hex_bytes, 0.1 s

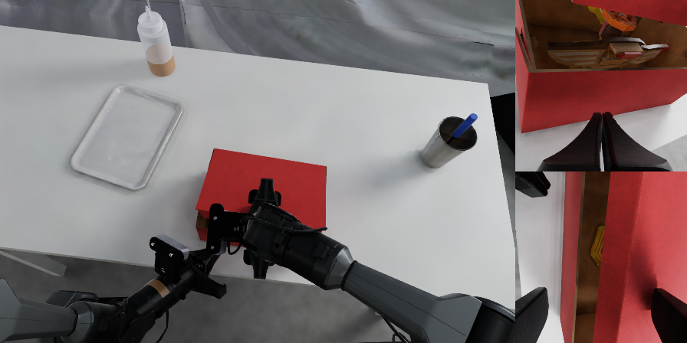R 37 695 206, -1 95 32, 6 -32 95, 76. L -50 770 173, 61 48 63, 79 -37 -48, 0. Camera 851, 4 91 41, 100 -5 0

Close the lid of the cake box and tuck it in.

8017E183E8107FB8023FC800800800800800800FFF
